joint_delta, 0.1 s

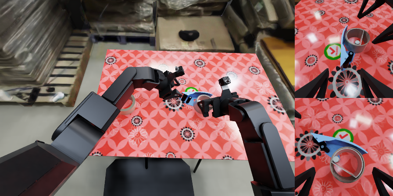R joints 10 17 -3 -112 -20 11 62, 466 -253 92, 62 16 -77, 24 -97 0, 99. L joints 31 -1 -36 65 19 -56 -35, 525 -127 93, 3 -83 -56, -100 -3 0, 55. Torso joints 47. Base. Camera 214 27 576, 49 -3 -87, -2 -100 2

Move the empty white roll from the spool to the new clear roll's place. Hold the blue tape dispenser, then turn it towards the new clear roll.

R507502493509498500489499 L507508490477487495517501 B500500500
